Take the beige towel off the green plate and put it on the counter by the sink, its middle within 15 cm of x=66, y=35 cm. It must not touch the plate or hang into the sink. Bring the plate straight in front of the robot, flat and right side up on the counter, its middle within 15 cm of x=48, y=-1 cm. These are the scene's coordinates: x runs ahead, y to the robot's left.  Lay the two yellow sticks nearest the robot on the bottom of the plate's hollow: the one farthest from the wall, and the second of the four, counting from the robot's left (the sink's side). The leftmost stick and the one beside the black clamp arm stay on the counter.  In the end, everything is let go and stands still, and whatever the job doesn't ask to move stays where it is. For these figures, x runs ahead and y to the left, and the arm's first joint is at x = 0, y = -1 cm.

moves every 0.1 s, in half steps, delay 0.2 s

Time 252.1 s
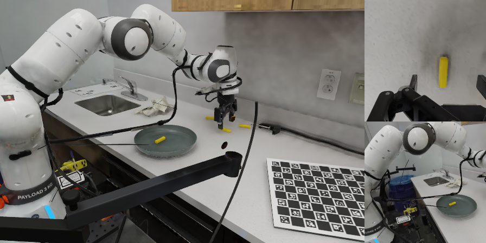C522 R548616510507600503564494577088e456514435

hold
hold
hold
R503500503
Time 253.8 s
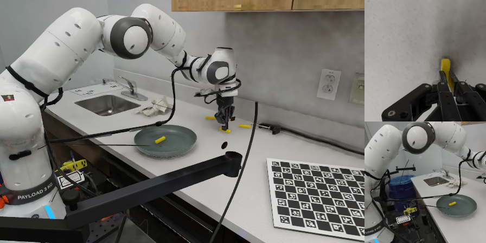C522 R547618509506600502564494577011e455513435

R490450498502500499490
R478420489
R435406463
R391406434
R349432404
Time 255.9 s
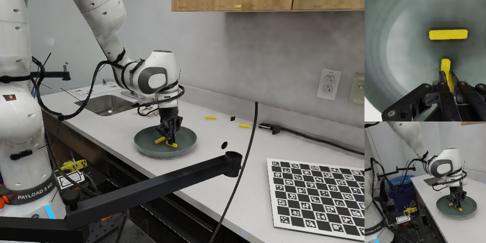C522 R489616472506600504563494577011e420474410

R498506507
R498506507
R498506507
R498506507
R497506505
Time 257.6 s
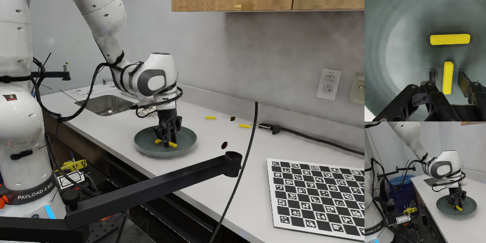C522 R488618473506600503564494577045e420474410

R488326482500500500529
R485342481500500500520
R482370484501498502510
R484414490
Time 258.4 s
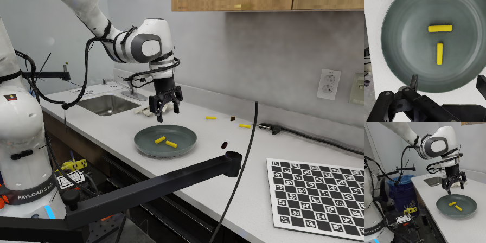C522 R487591470509600502564493576088e405469397

R492478499
R494478499
R499480498
R502486499
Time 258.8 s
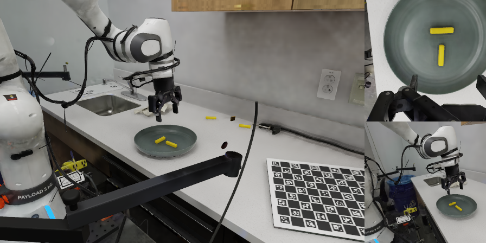C522 R486590470507600502564494577088e404469397

R502494499
hold
R503504497
R503504497
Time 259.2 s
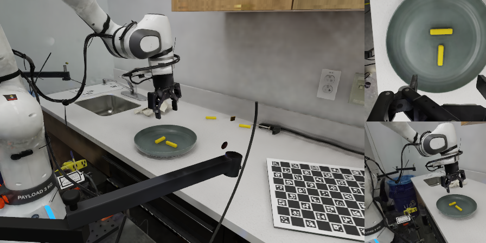C522 R485588470507600503563493577088e403469396

R503504497
R502504499
R501504502
R501504502
R501504502
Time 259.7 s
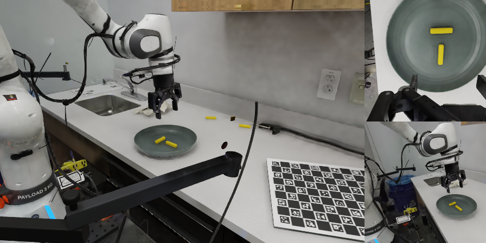C522 R486588470507600503564494577088e403469396

R501504502
hold
hold
hold
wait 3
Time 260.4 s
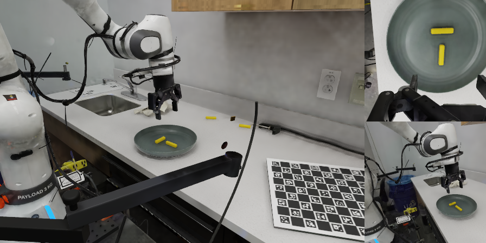C522 R486589470506600503564494577088e403469396

hold
hold
hold
hold
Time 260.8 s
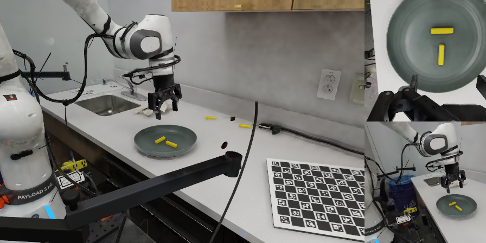C522 R486588470506600503564494577088e403469396

hold
hold
hold
hold
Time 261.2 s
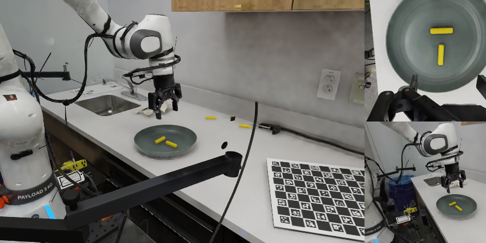C522 R486588470506600503564494577088e403469396

hold
hold
hold
hold
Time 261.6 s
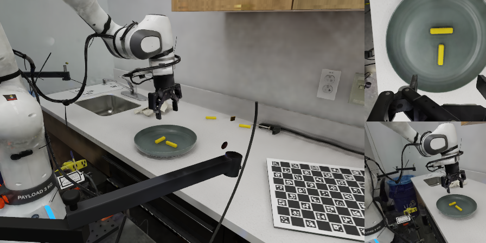C522 R486588470506600503564494577088e403469396

done
